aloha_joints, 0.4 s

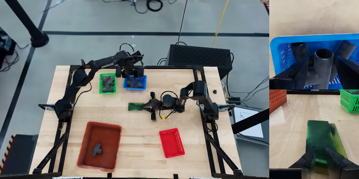R joints -11 126 27 81 -10 -3, 52 -37 26, 1 96 -28, 100 -1 1, 13. L joints 33 136 118 -64 6 -53, 253 35 60, -1 -18 -98, -8 -98 18, 35. Camera -297 13 1031, 43 0 -90, 1 -100 0
[0.582, 2.374, 2.055, -1.109, 0.108, -0.924, 0.43, -0.197, 2.192, 0.474, 1.419, -0.173, -0.055, 0.16]

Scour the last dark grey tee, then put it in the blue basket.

[0.526, 2.298, 2.121, -1.228, 0.036, -0.779, 0.51, -0.195, 2.167, 0.475, 1.354, -0.167, -0.054, 0.15]
